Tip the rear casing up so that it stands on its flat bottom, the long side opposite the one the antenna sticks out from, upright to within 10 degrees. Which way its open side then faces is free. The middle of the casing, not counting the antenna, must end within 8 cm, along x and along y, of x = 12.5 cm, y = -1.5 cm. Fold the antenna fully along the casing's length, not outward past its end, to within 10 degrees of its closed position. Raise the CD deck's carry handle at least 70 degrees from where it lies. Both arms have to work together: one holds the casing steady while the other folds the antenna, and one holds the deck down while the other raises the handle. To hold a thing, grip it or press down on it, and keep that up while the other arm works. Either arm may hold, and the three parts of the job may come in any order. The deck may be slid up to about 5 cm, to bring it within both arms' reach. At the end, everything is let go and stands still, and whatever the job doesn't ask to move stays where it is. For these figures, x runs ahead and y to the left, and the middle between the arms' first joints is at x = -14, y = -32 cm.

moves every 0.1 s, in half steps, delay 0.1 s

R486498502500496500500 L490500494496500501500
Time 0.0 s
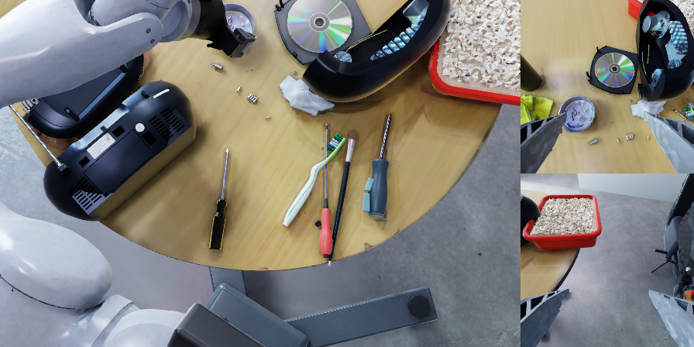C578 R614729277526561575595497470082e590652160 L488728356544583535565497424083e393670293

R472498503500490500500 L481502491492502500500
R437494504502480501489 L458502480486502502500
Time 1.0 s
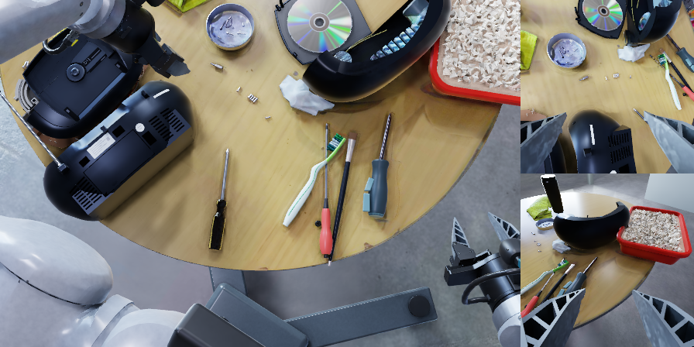C578 R571725281484557581598499519046e590652160 L462730340543590498560470426083e386643287

R378490509503460505489 L427518468476502504500
R379486511505462503484 L430520469477502506500
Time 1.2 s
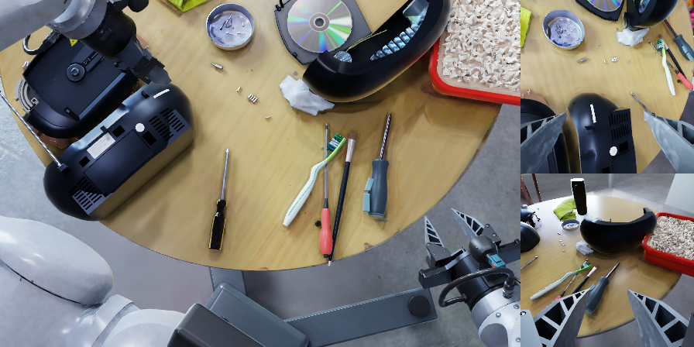C578 R562724281475556579595500530038e591654161 L456731337542590492559466427083e386641286

R379482513507462502489 L432520468477504506500
R377484512505462505483 L433520466476502504500
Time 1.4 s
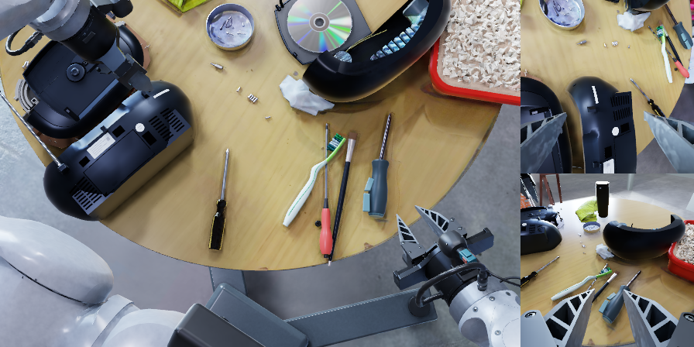C578 R550724282464555576591500542029e591658163 L450733333540590484559461429083e386639286

R377484514505460505488 L434520468476502504500
R383484512505462505489 L436518469478502504500
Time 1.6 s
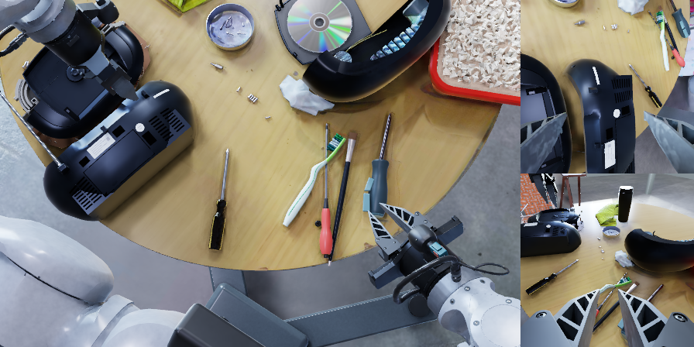C578 R535722283451553569582501557016e592665168 L442735329539588473558454433083e387639287

R393484512505466505494 L445516473480502503500e512494513
R426490509505476503491 L459514480486502504500e512492513
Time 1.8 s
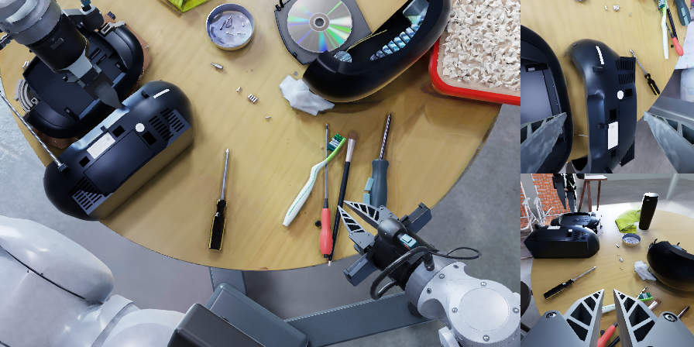C578 R524721284442551563574501567007e593671173 L436736326538586466558449436083e387639288

R451492509502486501500 L468510488491502504500
R478498504500494500500 L486504493
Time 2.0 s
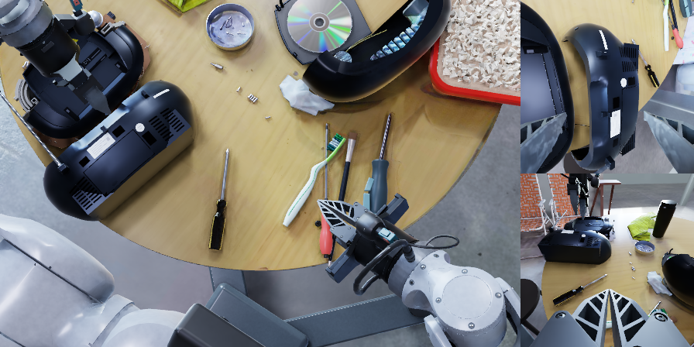C578 R517720284437550559569500573000e593675177 L432737324536585462558447438083e388638289

R490498501 L496502501
hold
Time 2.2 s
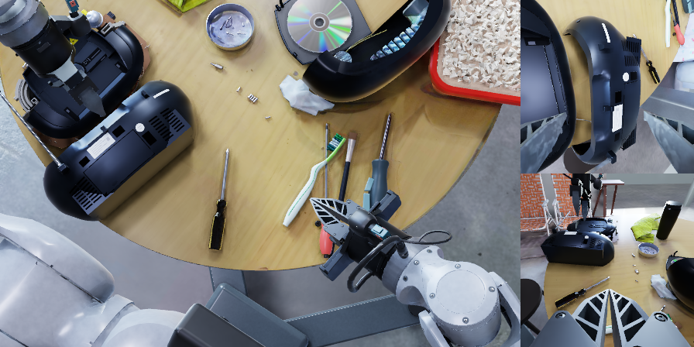C578 R516720285436550558567500574000e593676179 L431738323536585461558447438083e389638289

hold
hold
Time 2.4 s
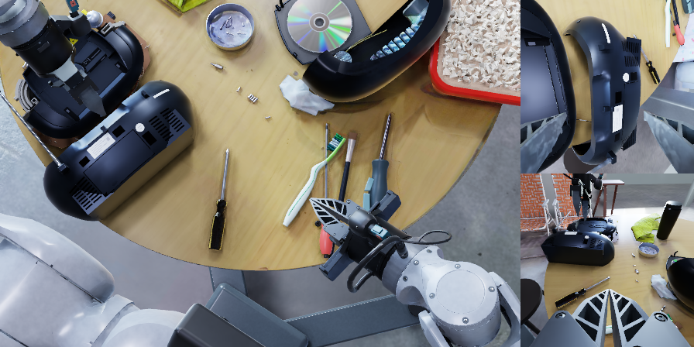C578 R515720285436550558567500574000e593676179 L431738324536585461558447438083e388638289

hold
L506510490497500497500
L509520481494500493500
L517534469492500492500
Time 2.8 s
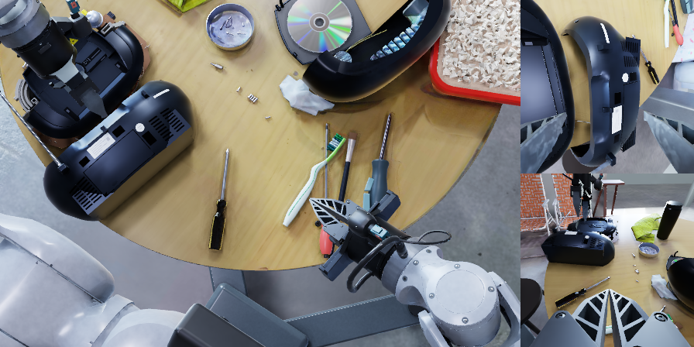C578 R515720285436550558567500574000e593676179 L432739323537584460557446439083e388640289

L521544461489500490500
L523548463492500492500
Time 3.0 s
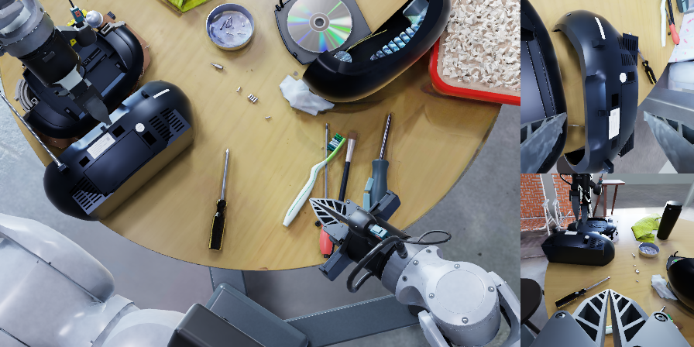C578 R515720285436550558567500574000e593676179 L433741321539582459556443440083e388642289

L525544469495498495500
L521536478
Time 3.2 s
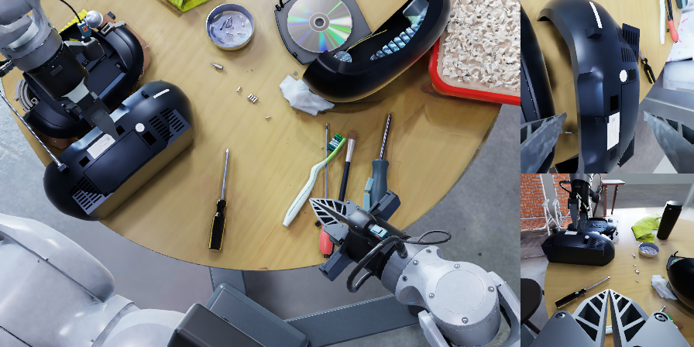C578 R515720285436550558567500574000e593676179 L435747316542580456554439442083e387648289

L517530479
L512522484
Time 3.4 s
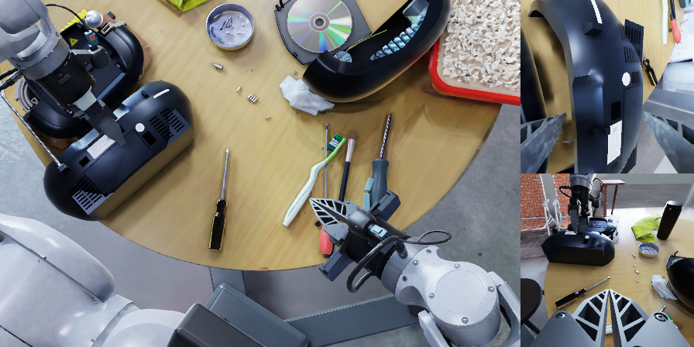C578 R515720285436550558567500574000e593676179 L437750314542579456554439442083e387650289

L509516487
L504506493500500500460
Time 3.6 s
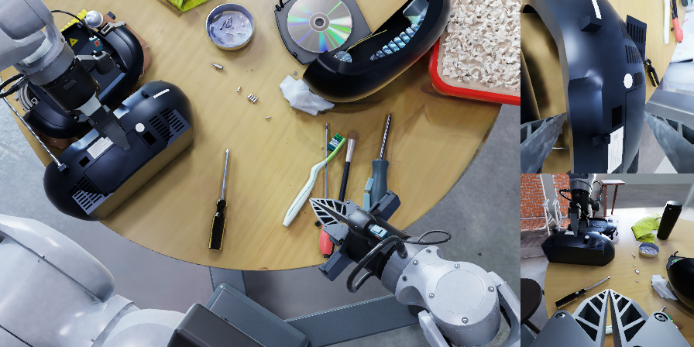C578 R515720285436550558567500574000e593676179 L439752313542579456554439442083e387652288

L501500496500500500460
L500490494498502501460
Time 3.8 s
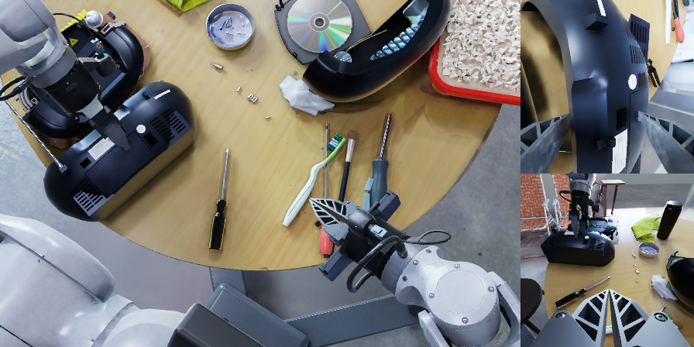C578 R515720285436550558567500574000e593676179 L439753313543579456554439443069e387652288

L500490494501502502460
L505482488501500502460
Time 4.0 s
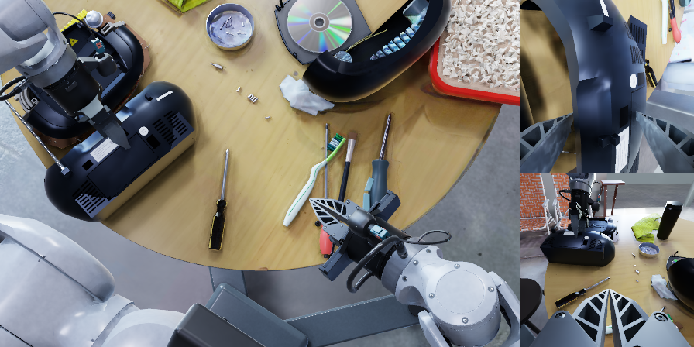C578 R515720285436550558567500574000e593676179 L440752312543579455554438443065e387651289

L509478485501500502460
L515474477503502505460
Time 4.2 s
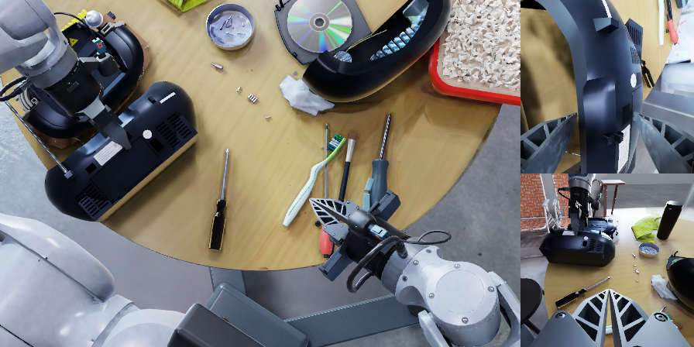C578 R515720285436550558567500574000e593676179 L441750311543579456554438443058e387647289

L520474472509502510460e521420509
L527472470517498518460e525404502
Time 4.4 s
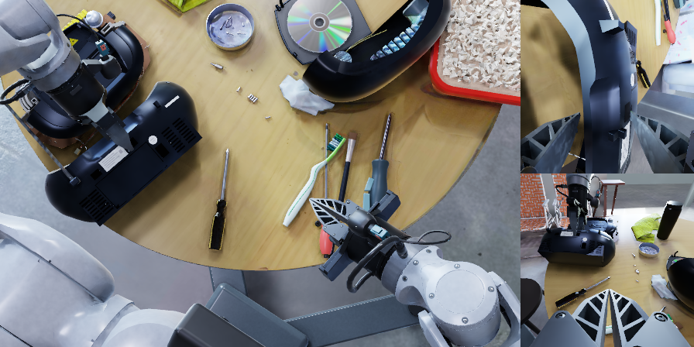C578 R515720285436550558567500574000e593676179 L443747310542580458555440442051e388641289

L528476472524496529460
L530480480529494532460
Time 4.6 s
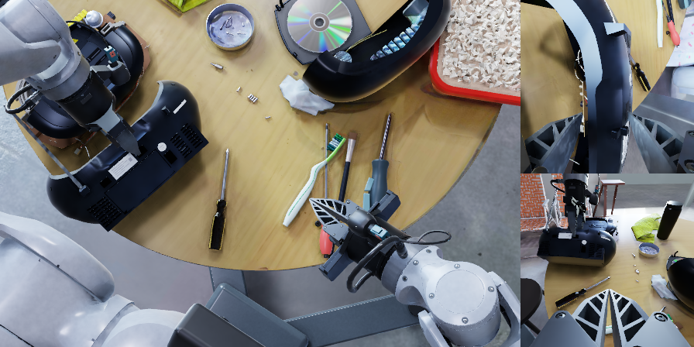C578 R515720285436550558567500574000e593676179 L446745307536586464561449439047e390633289

L532484489530492534460
L536492497530492534460
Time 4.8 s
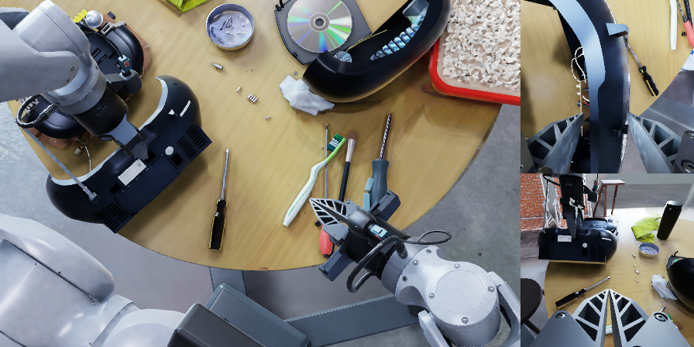C578 R515720285436550558567500574000e593676179 L449744306526593475569464437046e391627288

L543496499529494532460e512512524
L547506496529496530460e515548540
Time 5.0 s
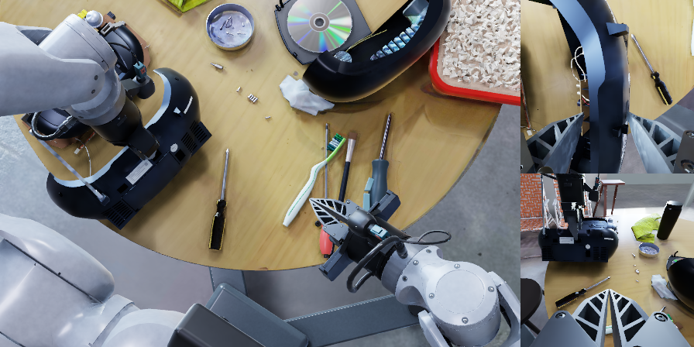C578 R515720285436550558567500574000e593676179 L451744307514598487575481437045e392628289

L545514490527498532490
L543520482522498529490
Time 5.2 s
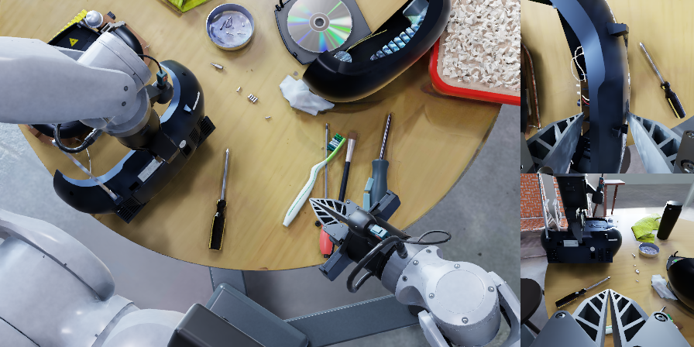C578 R515720285436550558567500574000e593676179 L455744308503600498578497437045e394631293

L540526479522498529490e630488600
L530526473514504523490e628478584
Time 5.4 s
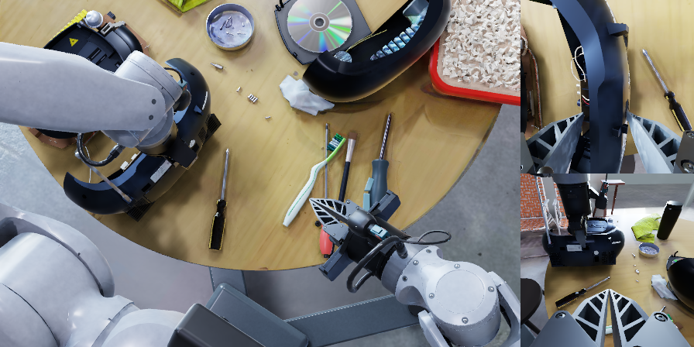C578 R515720285436550558567500574000e593676179 L459746308494600507580509441045e400634300

L525522469504508514490
L511512480500502506490
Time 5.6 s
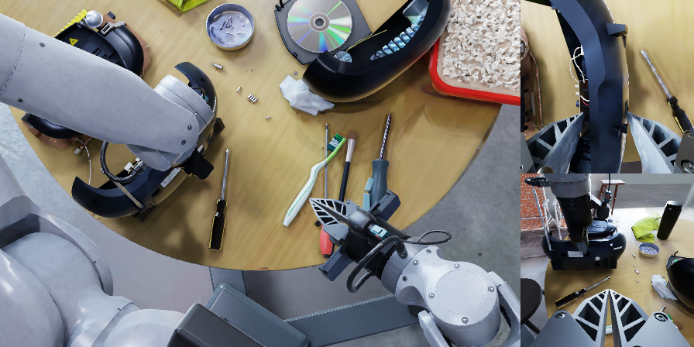C578 R515720285436550558567500574000e593676179 L462748306487598512578517440045e412632308

L507508486
L502504491501500502525
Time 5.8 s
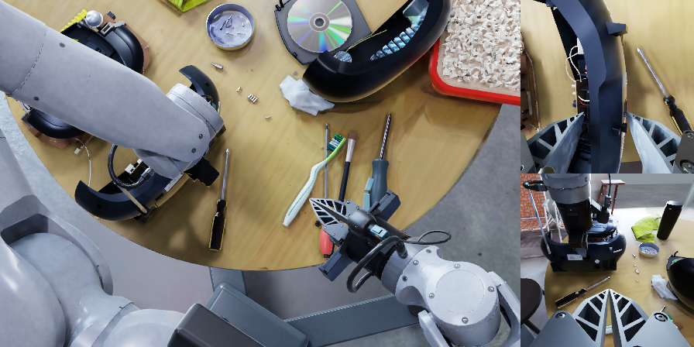C578 R515720285436550558567500574000e593676179 L463749305486598512578519440045e416632310

L500504494500500500525
L499502496498502501522
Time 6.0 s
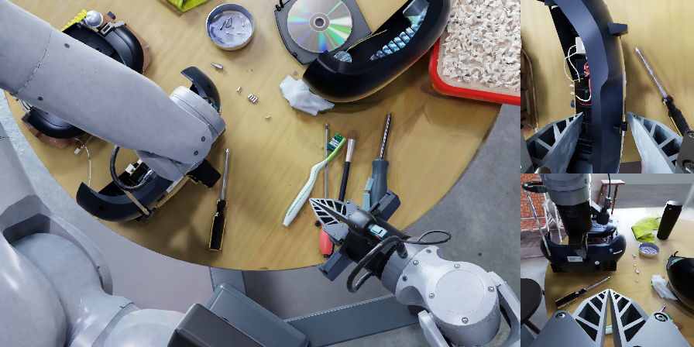C578 R515720285436550558567500574000e593676179 L464750304485598512578519440055e417632311

hold
hold
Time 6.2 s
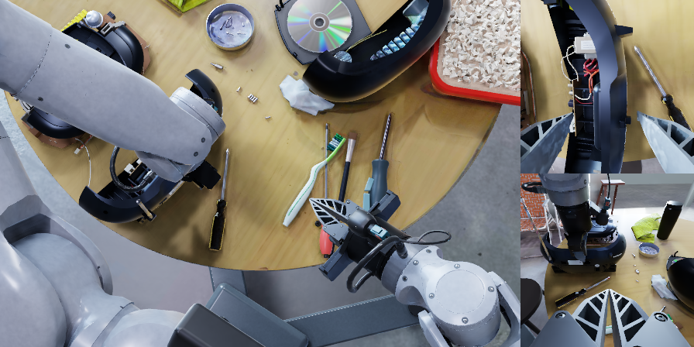C578 R515720285436550558567500574000e593676179 L464750304486598512577519439068e417633311

hold
hold
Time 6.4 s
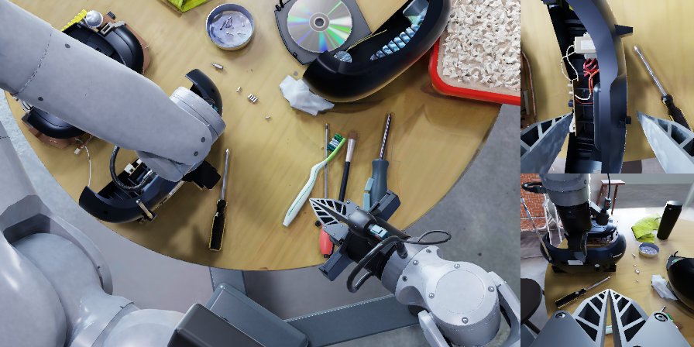C578 R515720285436550558567500574000e593676179 L464750304485598511577519439068e417633311

L502496499497498495500
L504494499493498489500
L507490502490496486500
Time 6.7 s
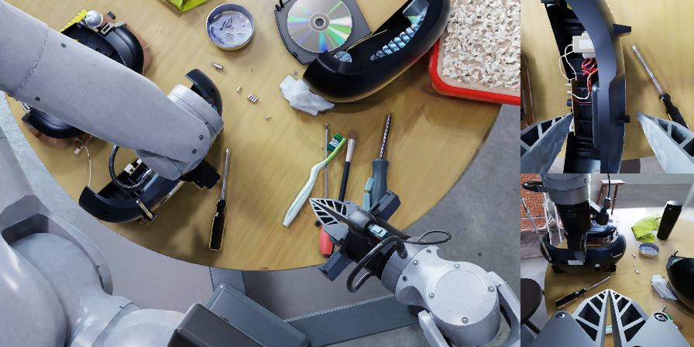C578 R515720285436550558567500574000e593676179 L464749303488599509578516439068e415633310

L507490502490496486500
L506494507496496493500
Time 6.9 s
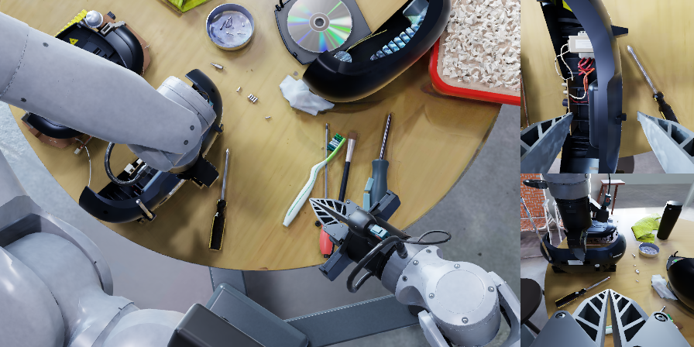C578 R515720285436550558567500574000e593676179 L464749303491599506578511439068e411633308

hold
hold
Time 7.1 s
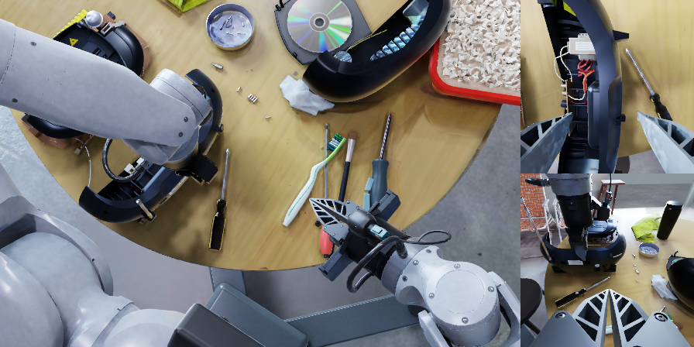C578 R515720285436550558567500574000e593676179 L465748303494600504580507440068e408634306

hold
hold
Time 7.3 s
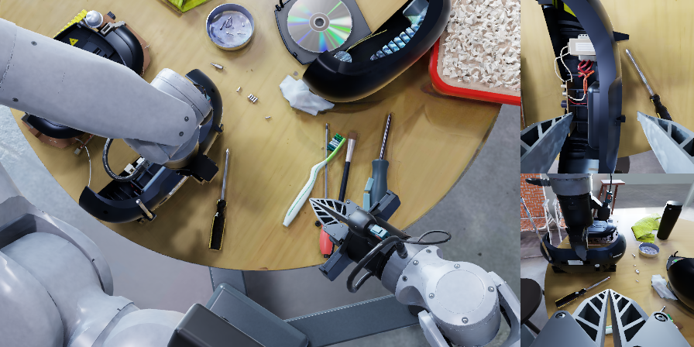C578 R515720285436550558567500574000e593676179 L465748304494600504580507440068e408634306

R491502498500498500500 L505500505496498493496
R482502496500494500500 L511498511493494487500
R462504489501490502500 L519496526489480480490
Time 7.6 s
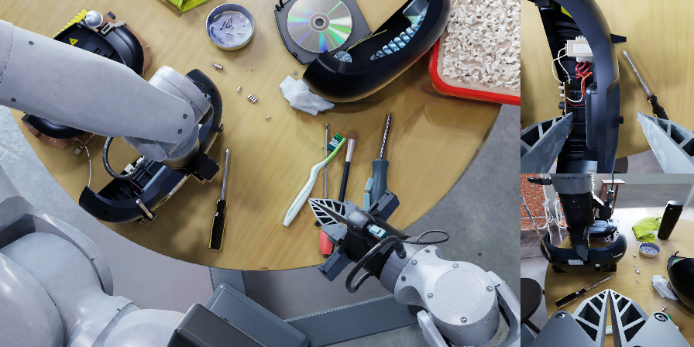C578 R514720284435550557566500575000e592677179 L466748304497600502580503440067e407634305

R448506485502486501500 L526496535485470475492
R432508479501482504500 L528496542487464473491
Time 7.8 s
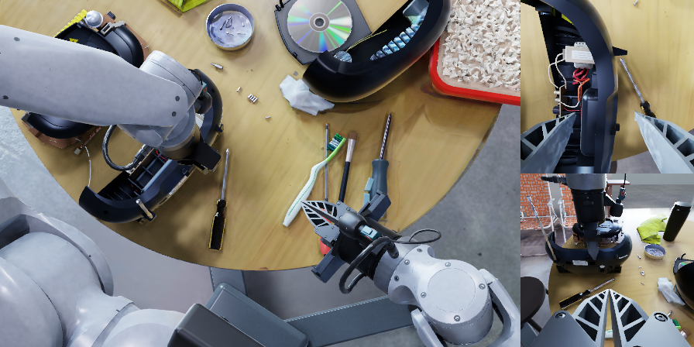C578 R511721284433550555564500577000e592678181 L469748306505600497584494447061e403636303

R424508477501480504500 L526496543489460474495
R422508477501480504500 L523498541492458477500
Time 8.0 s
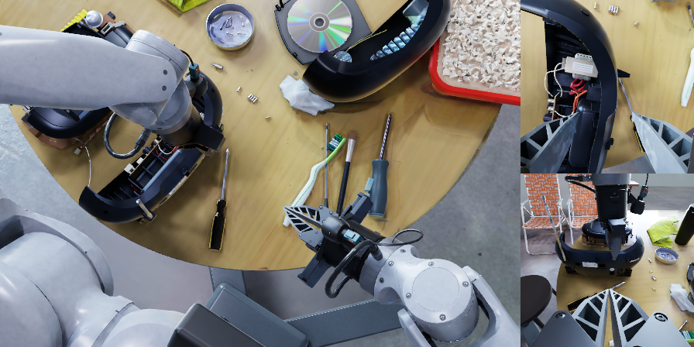C578 R504722281430549551559500581000e591681183 L471747310515599494590484459056e399639301

R422506477501478504500 L522498544494456479500
R424506477501478504500 L520500542497456480500
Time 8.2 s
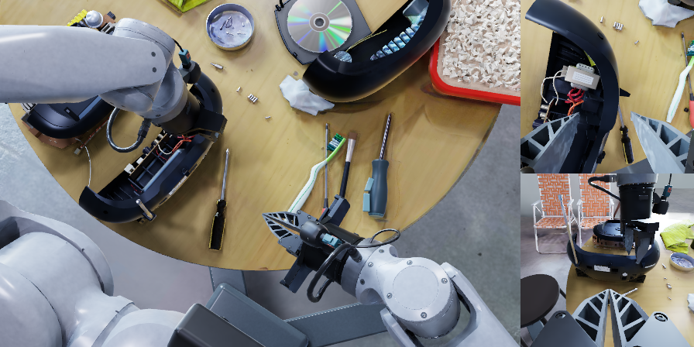C578 R497723279426548546553500585000e590684187 L474747315523597494593476473054e396642299

R425506481501480502500 L517504541497456482500
R424508479501480502500 L515506533496462485500
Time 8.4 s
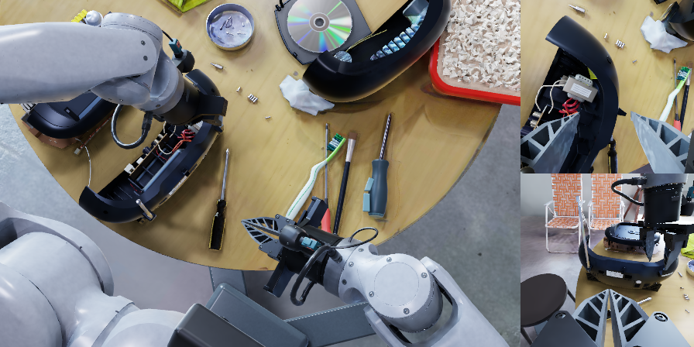C578 R489724277422548540546500589000e589687191 L476747319531595497594469488054e394644297

R424506479501480504500 L512510528497468488500
R424506479501480504500 L506510515498482494500
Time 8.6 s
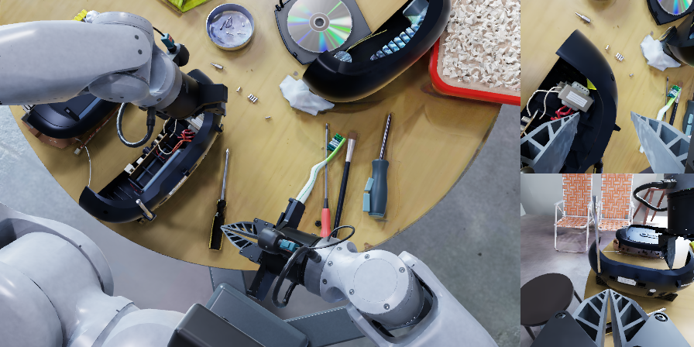C578 R482725275419548535540500592000e587691195 L478748322536593501593464501054e393645296

R424506479501480504500 L503510503
R428506480501480504500 L504506501500500500460
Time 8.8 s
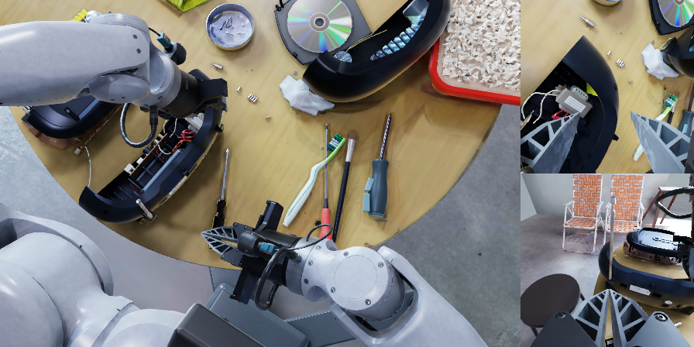C578 R475726272417547530534500594000e585694199 L478749324537593502593463506054e394645297

R435506480501482502500 L502502501500500500460
R453504488502488501500 L500500500500500500460
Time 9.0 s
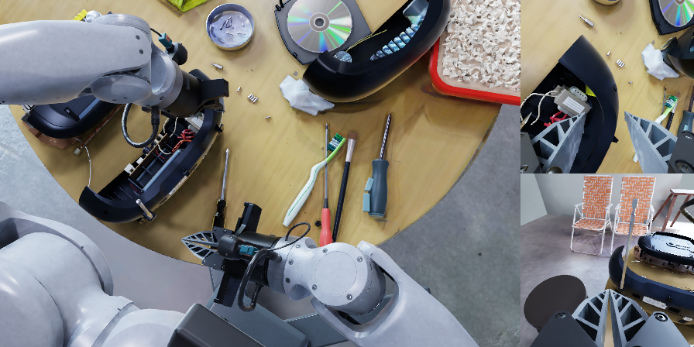C578 R468727270414546524527501596000e582696204 L479749324537593502593463506031e394645298

R467500492502492501500 L500500500502500499479
R484500496 L498500499500500500483
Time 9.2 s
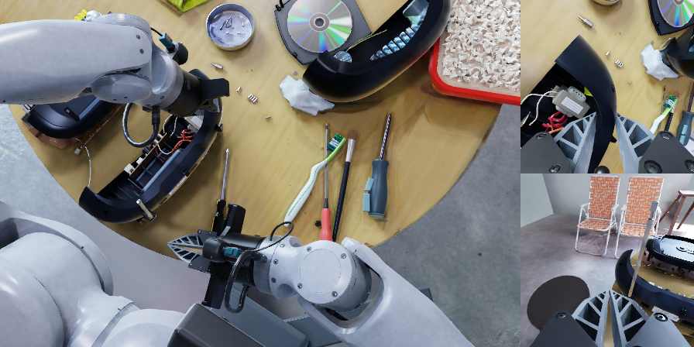C578 R464727269414546521524500597000e581698207 L479749324538593502592462506018e395645298

R493498498 L498500499500500500483
L498500499500500500483
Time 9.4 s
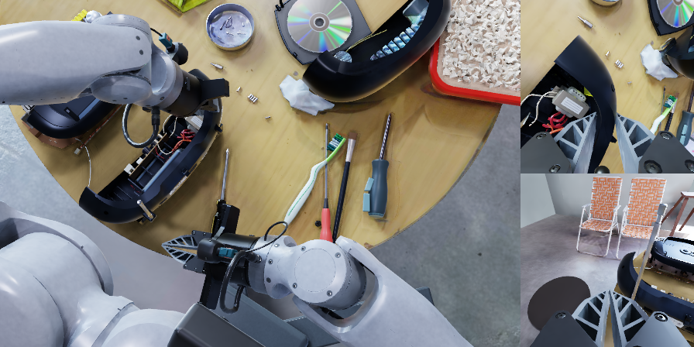C578 R463727269413545520523500597000e580698207 L479749324538593503592462506018e394645297

hold
hold
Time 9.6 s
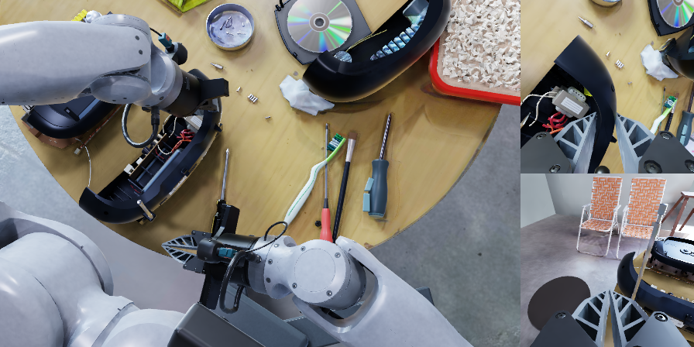C578 R463727269413545520523500597000e580698207 L479749324538593503592462506018e394645297

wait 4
R492496508
R483492515501500502500
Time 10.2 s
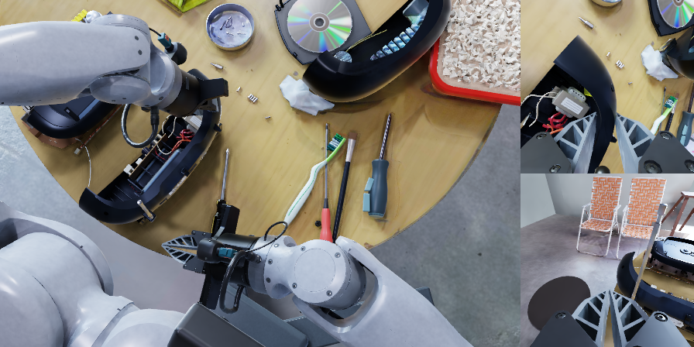C578 R462727269413545520523500597000e580698208 L478749324538593503592462506018e394645297

R468484529502502506500
R457480540502502506500
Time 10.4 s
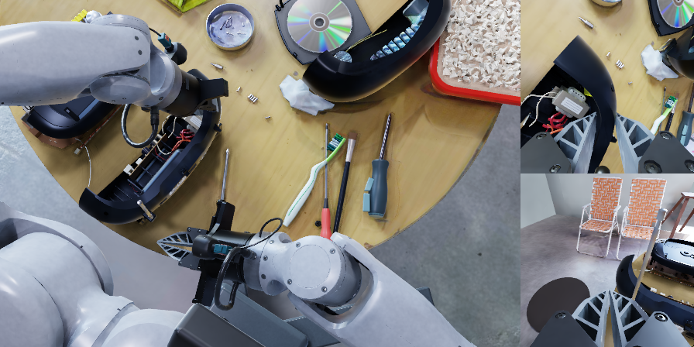C578 R460726271413545520523500597000e578699210 L478749324538593503592462506018e394645297

R451490540501504504500
R451502534501506504500
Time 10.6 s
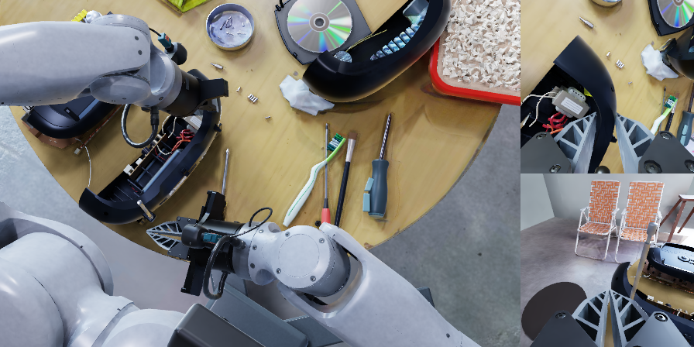C578 R456725275413543522524500597000e575701214 L478749324538593503592462506018e394645297

R465510532499512502500
R480514532499518502500
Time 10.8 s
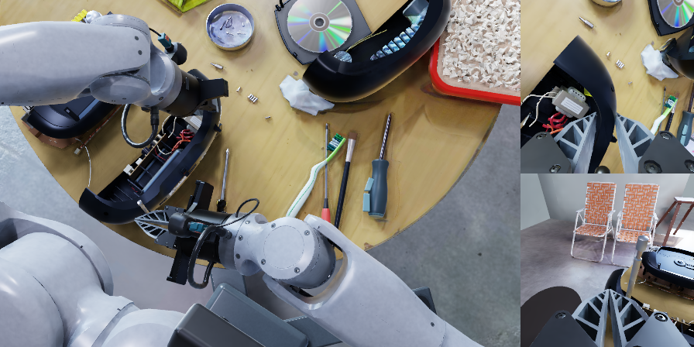C578 R452726278413543525527499596000e571703217 L478749324538593503592462506018e394645297

R504508540501528502500
R525504547501534502500
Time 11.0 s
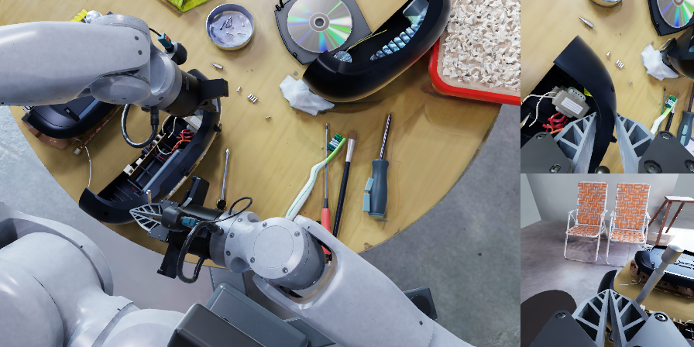C578 R451727282415542531534499594000e569706216 L478749324538593503592462506018e394645297

R536506549501534504500
R542512551499534504500
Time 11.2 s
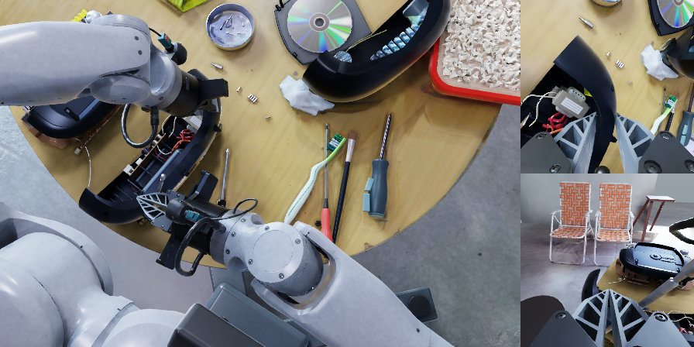C578 R454727287419542542546499589000e568707213 L478749324538593503592462506018e394645297

R542522551502524506500
R543528553502512508500
